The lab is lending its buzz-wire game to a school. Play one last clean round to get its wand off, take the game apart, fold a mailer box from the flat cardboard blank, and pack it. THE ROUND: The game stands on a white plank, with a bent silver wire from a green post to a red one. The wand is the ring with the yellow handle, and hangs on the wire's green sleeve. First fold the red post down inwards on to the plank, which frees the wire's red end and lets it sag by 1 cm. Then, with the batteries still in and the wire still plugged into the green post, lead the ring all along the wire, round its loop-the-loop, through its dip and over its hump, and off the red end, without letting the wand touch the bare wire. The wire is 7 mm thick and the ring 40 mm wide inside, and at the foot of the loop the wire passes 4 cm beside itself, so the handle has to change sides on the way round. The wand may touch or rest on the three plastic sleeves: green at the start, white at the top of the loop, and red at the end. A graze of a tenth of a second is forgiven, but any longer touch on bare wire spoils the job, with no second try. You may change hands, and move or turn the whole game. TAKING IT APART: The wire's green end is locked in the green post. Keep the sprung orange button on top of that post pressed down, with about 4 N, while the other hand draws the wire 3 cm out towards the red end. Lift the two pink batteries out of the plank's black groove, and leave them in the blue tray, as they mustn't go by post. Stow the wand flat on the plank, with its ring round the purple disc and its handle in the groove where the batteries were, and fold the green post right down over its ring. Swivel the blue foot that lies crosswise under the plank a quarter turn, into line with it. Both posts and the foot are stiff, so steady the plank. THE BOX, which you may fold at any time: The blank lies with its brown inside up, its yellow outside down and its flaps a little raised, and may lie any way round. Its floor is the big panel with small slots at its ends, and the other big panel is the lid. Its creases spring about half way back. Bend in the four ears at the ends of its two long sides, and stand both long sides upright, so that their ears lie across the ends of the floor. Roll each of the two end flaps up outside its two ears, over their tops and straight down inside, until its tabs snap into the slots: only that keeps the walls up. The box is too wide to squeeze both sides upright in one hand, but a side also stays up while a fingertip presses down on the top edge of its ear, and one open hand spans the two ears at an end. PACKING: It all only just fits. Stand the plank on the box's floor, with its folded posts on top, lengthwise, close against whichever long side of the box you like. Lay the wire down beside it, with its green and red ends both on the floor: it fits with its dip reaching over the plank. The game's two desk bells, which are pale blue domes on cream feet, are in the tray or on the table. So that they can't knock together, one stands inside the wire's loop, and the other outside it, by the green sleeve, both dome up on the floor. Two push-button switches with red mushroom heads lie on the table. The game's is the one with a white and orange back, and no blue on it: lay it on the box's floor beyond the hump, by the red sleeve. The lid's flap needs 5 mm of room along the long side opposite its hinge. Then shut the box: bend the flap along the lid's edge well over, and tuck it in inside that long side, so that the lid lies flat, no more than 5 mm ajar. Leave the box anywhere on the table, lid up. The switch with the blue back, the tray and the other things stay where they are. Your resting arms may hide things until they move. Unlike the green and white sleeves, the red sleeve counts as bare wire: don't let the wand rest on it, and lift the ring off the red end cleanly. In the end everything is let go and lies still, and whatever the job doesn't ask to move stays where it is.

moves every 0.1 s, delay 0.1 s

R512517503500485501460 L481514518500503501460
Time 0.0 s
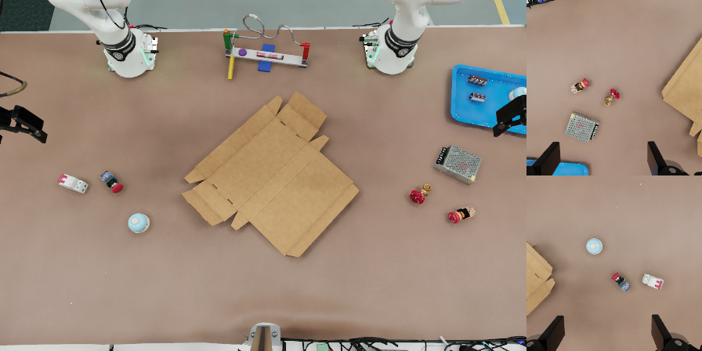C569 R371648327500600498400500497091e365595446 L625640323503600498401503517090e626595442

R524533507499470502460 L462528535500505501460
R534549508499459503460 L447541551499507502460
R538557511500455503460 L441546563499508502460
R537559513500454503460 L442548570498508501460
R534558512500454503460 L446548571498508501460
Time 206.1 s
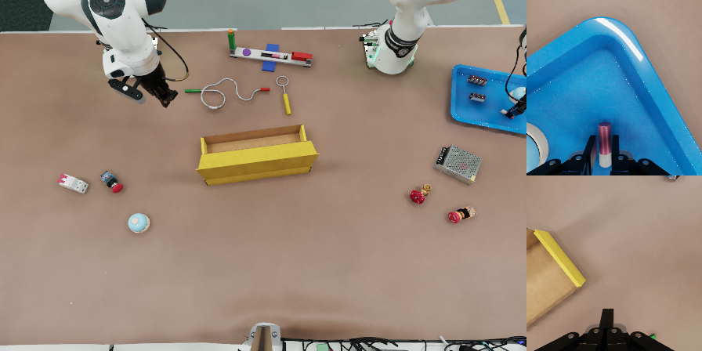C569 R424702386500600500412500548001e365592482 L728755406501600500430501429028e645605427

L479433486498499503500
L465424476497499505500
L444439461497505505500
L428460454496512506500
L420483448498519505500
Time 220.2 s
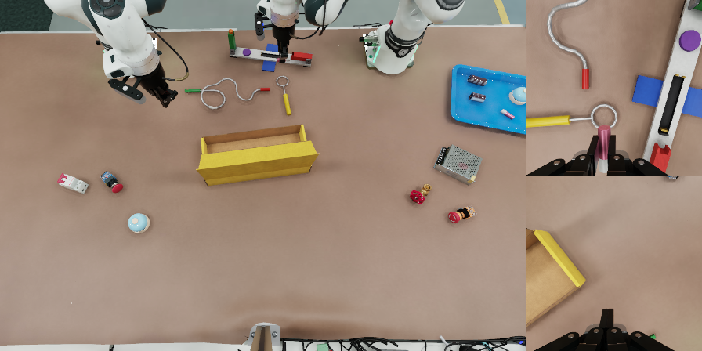C569 R424702386500600500413500548001e365592482 L517729448501600500489501599013e609592465

L510506417500464499490
L513504419500465500490
L517503419500466500490
L526502421499468501490
L533502423499469501490
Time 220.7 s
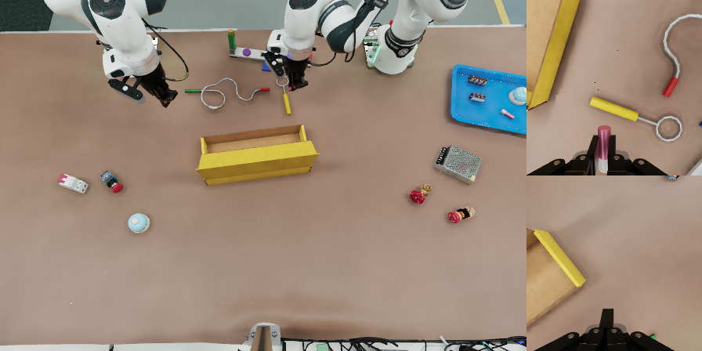C569 R424702386500600500413500548001e365592482 L527729415500600501445499584013e611592459

L540503425499470500490
L544503427499470500490
L548503429499470500490
L551503431499470500490
L555502434499470500490
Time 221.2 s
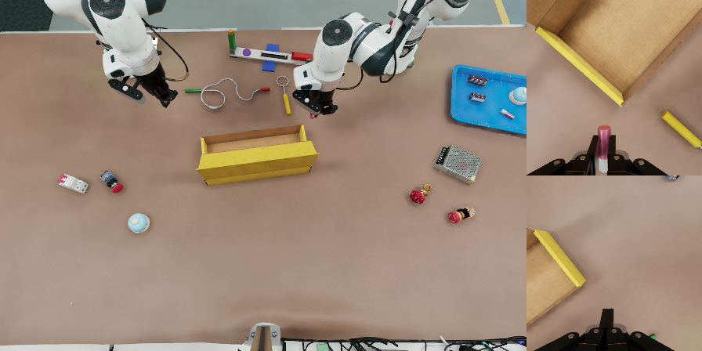C569 R424702386500600500413500548001e365592482 L547730390500600501419499558013e614592455

L558502437499470500490
L562501441499470500490
L565501444499470499490
L569501448498470499490
L572501451498470499490
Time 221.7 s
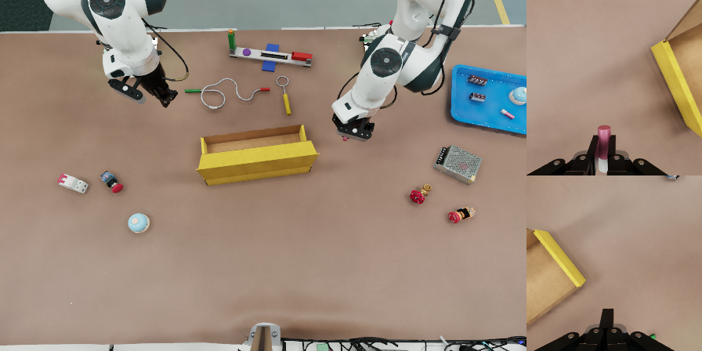C569 R424702386500600500413500548001e365592482 L572730371499600502403499525013e619592452

L575501455498470499490
L578501458499470499490
L581501463499470499490
L582500466499470498490
L584500472499470498490
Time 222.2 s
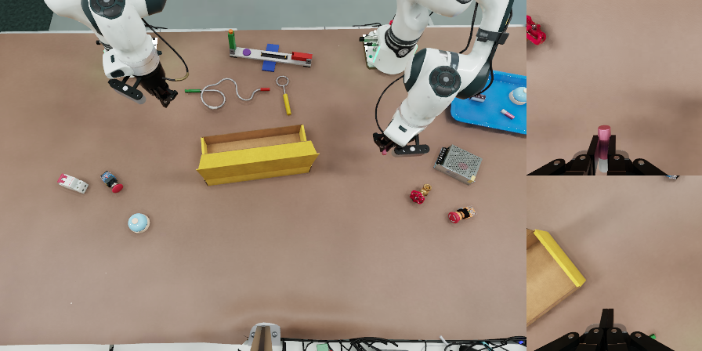C569 R424702386500600500413500548001e365592482 L602730359498600502401498489013e624593450

L585500476499470498490
L586501482499470497490
L588501486499470497490
L590501492499470497490
L592501495500470496490
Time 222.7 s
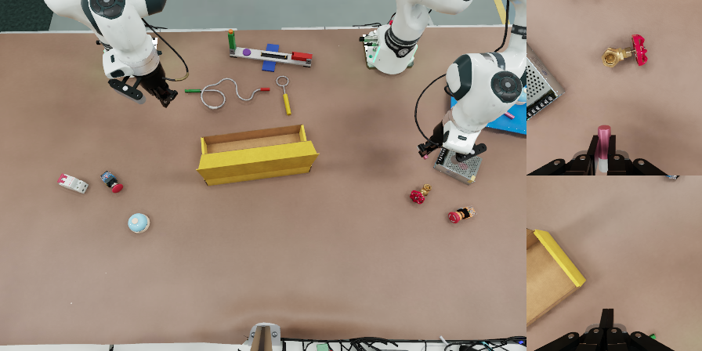C569 R424702386500600500413500548001e365592482 L630731357497600501410498457013e629593450

L591499502499471497490
L590497506498471497490
L587496513498471497490
L584496518498471496490
L578496527498469497490
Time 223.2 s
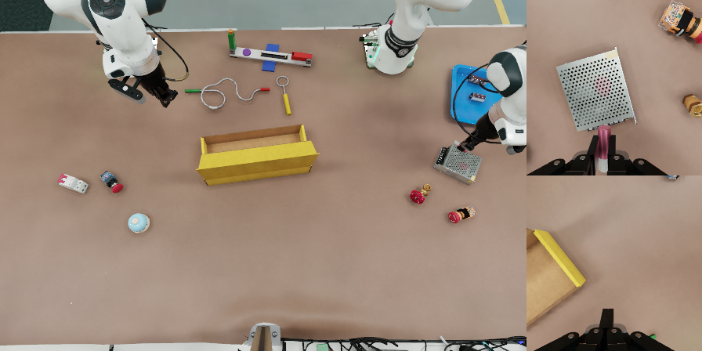C569 R424702386500600500413500548001e365592482 L665731363497600501433499426013e635592452

L573496535498467497490
L567496547498465497490
L563496557499465497490
L559495564498465497490e510496544
L557494567498465496490e506497546
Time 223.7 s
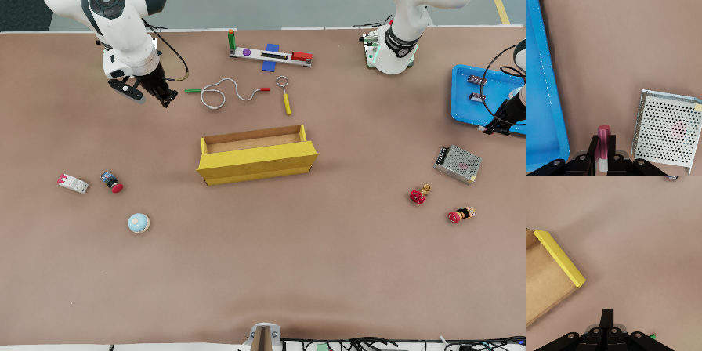C569 R424702386500600500413500548001e365592482 L688732381496600501471500404013e640592458

L555504568500470495490
L554516566502475494490
L547534554502485494490
L545548545503493493490
L537551529503498493490
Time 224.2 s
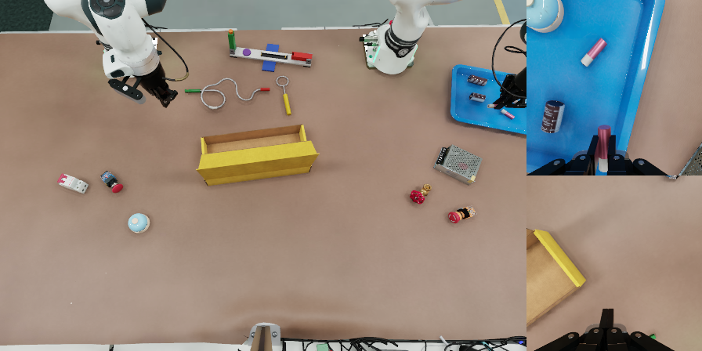C569 R424702386500600500413500548001e365592482 L702737404496600498501498400013e642592463

L534550520505500493490
L530541511506501492490
L526531504506502493490
L525521500505502494490
L524514498503501495490
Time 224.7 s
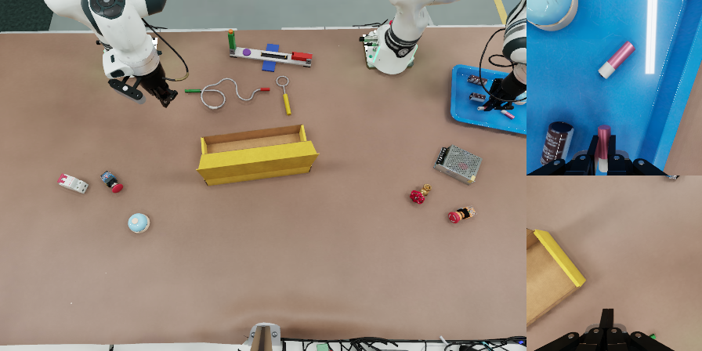C569 R424702386500600500413500548001e365592482 L704751410497600499502499400013e643595447

L524509498502501495490
L523508499501501495490
L519507498501501496490
L515507497501501497490
L516506497501502497490
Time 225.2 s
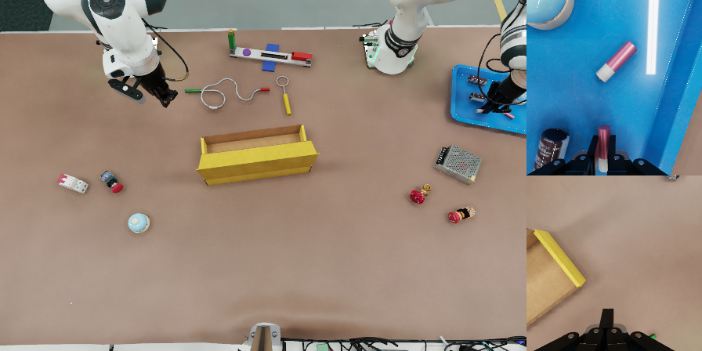C569 R424702386500600500413500548001e365592482 L705754409497600499503499400013e644597441

L517505498502502496490
L519504499502502496490
L520503499502501496490
L520503499502501496490
L520503499502501496490
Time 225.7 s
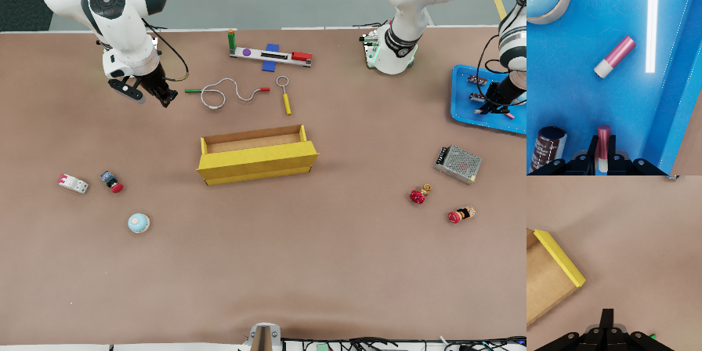C569 R424702386500600500413500548001e365592482 L704755409496600499502499400013e644597440

L518503499502501496490
L512503500502501497490
L506502500
hold
hold
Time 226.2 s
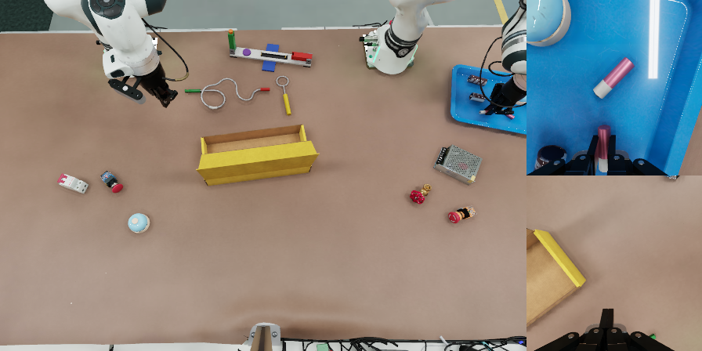C569 R424702386500600500413500548001e365592482 L710756409500600501501501400013e645599437

L497498498
L497498498
L497498499
L497498499
L498498500
L498498500
L498498500
L498498501
L498498501
L498498501
L498498501
L498498501
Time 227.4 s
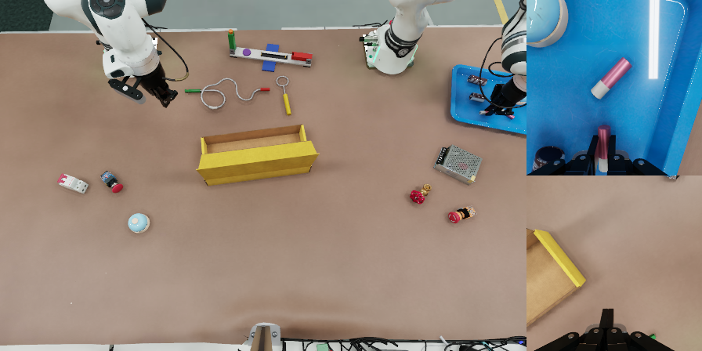C569 R424702386500600500412500548001e365592482 L709756408500600501501501400013e645599437

hold
hold
hold
hold
hold
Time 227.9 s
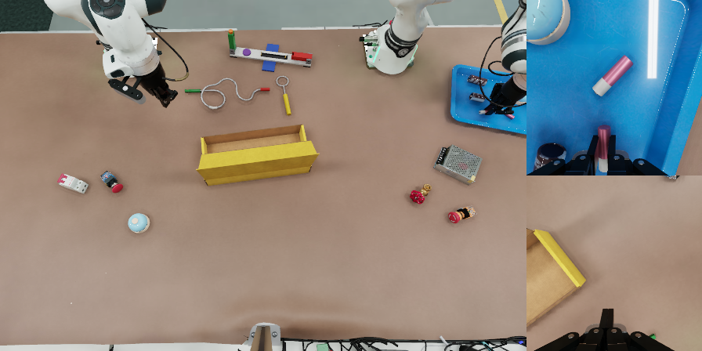C569 R424702386500600500412500548001e365592482 L709756409500600500501500400013e645599438

hold
L498500499500500500515
L495498498499499501515
L495474496498499501515
L495450495498499501508
L487431483498500501500
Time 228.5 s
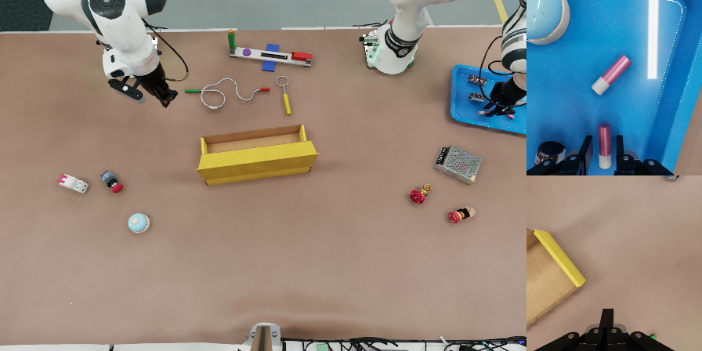C569 R424702386500600500412500548001e365592482 L709753408501600501501501400028e644598441

L477421472498501503500e493478608
L467437460498513503514
L464455454500525502514
L465477448502537499514
L466492443505545497500
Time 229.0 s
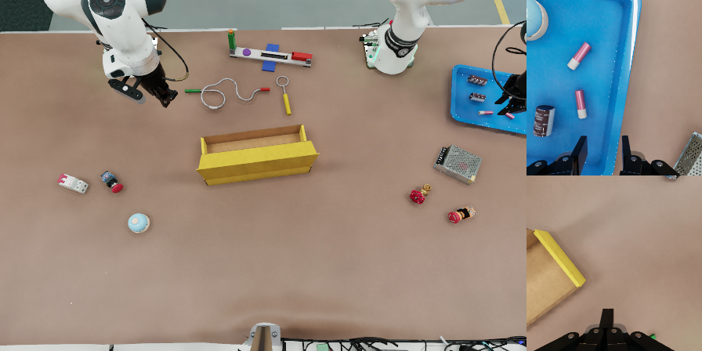C569 R424702386500600500412500548001e365592482 L699732396498600497488497401041e642592467

L467500442506550496500
L468502441506551496500
L467504443506550497500
L466504445506550497500
L460505449505550498500
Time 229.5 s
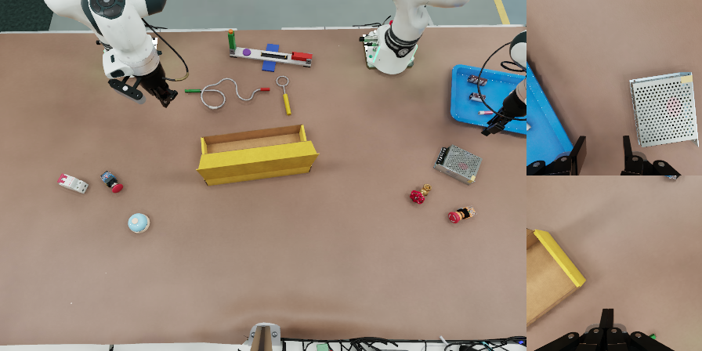C569 R424702386500600500412500548001e365592482 L681730375499600497432497427042e640592461

L455505452505550498500
L446503457504550497500
L438502461503551497500
L428501469502551498500
L421501475502551498500
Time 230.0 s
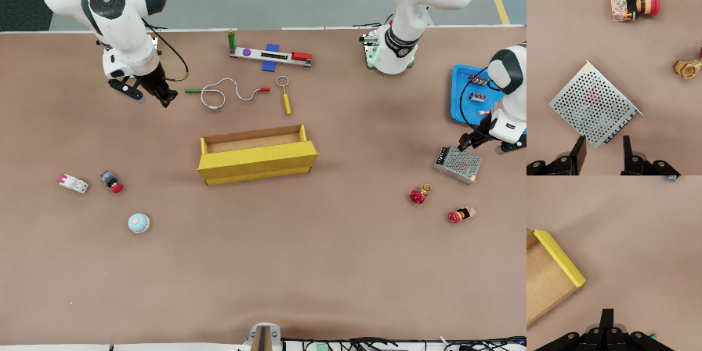C569 R424702386500600500412500548001e365592482 L656729358501600497401500490042e633592452

L419502481502550498500
L418503485502550498500
L418504491502550498500
L419504495502549497500
L419504501502549497500
